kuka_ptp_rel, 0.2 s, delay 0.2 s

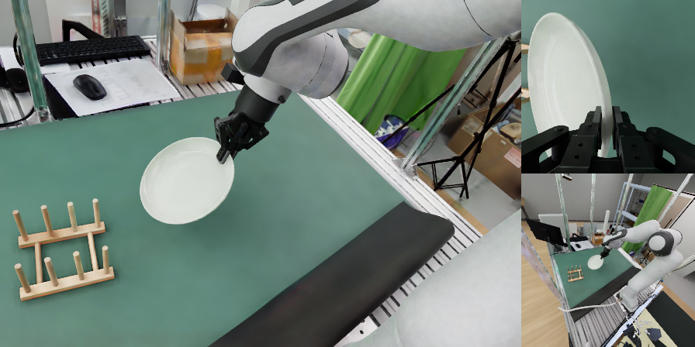R joints -3 -2 3 -141 29 135 -62, 467 56 202, 0 34 -94, -7 -94 -34, 9. Camera 34 414 718, 49 -53 -69, -55 -80 23

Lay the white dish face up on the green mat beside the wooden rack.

PTP_REL {A1 -3.08, A2 5.42, A3 -0.84, A4 2.40, A5 5.56, A6 -3.26, A7 -9.00}
GRIP(0.1)
